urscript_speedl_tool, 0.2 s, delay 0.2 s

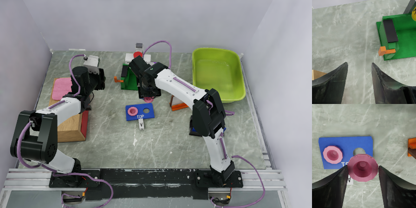R -5 829 534, -5 91 41, 99 -1 14, 49. L -237 797 614, 17 35 92, 98 0 -18, 41. Camera 946, 3 86 51, 100 -4 0

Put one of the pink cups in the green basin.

speedl(in_tool([0.046, 0.081, -0.024, -0.03, 0.04, 0.03]), a=5) # right
rq_move(148) # right
speedl(in_tool([0.000, 0.000, 0.000, 0.00, 0.00, 0.00]), a=5) # left
rq_move(141) # left
